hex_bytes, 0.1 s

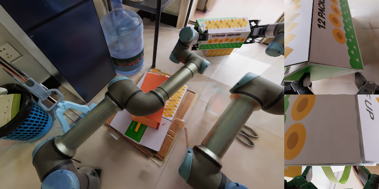R 688 571 867, -38 53 76, -4 -83 56, 86. L 374 576 806, 53 57 63, -4 75 -66, 85. Camera 761, -3 85 53, 100 4 0

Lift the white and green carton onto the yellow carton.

8017F6804800800800050800800800800800800062
